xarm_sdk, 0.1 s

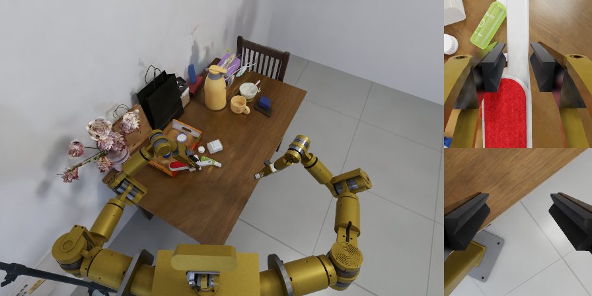R 496 -245 135, 25 18 -95, 42 -91 -6, 64. L 571 113 114, 17 -39 -91, -97 -21 -9, 27. Camera -124 -40 1334, 55 1 -83, 3 -100 1
right.set_servo_cartesian([495.7, -245.3, 134.7, -176.5, -17.7, 23.8])
right.set_gripper_position(594)
left.set_servo_cartesian([570.9, 113.3, 114.0, -174.3, -24.3, -80.3])
left.set_gripper_position(253)

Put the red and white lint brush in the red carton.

right.set_servo_cartesian([495.8, -245.4, 134.6, -176.5, -17.7, 23.8])
right.set_gripper_position(600)
left.set_servo_cartesian([611.9, 133.8, 110.1, -176.5, -23.7, -63.0])
left.set_gripper_position(107)
